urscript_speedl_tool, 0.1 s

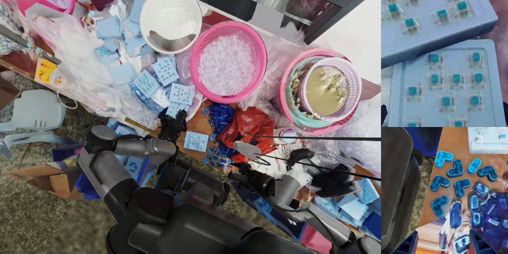R 203 889 -156, -50 86 15, 20 -6 98, 47. L -81 944 134, 14 67 73, 83 33 -45, 101. Camera 993, 0 100 6, 100 0 0

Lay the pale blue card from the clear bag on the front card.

speedl(in_tool([-0.006, 0.004, -0.022, -0.11, 0.11, 0.07]), a=5) # right
rq_move(134) # right
speedl(in_tool([-0.001, 0.005, 0.000, 0.00, 0.00, 0.00]), a=5) # left
rq_move(102) # left
